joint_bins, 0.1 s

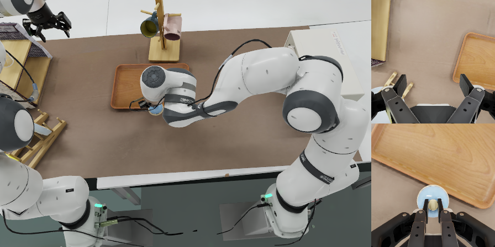R joints 12 18 44 -116 -38 139 60, 392 96 111, 31 11 -94, 37 -93 1, 18. L joints 0 -1 -4 -99 0 103 -8, 583 442 325, 8 0 -100, 16 -99 1, 88. Camera -183 -15 1042, 45 -1 -89, -7 -100 -2

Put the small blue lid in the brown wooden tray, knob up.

131 140 123 145 126 123 121 0 128 128 128 128 128 128 128 255
